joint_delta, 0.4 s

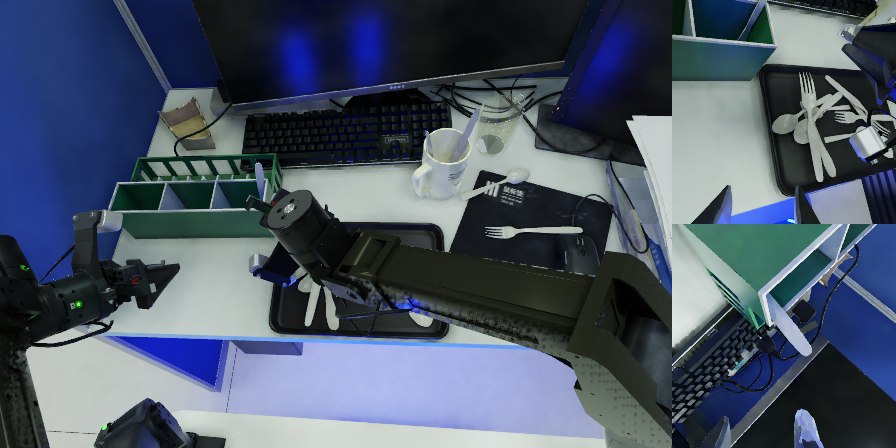R joints 61 115 84 2 26 -114, 346 153 166, 75 47 -47, 1 70 71, 29. L joints 39 50 50 -70 50 30, 212 299 206, 62 -47 -63, -18 -87 47, 31. Camera -2 3 723, 49 11 -87, 7 -99 -9

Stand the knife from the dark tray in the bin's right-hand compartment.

R510462473438515722499 L500500500500500500499
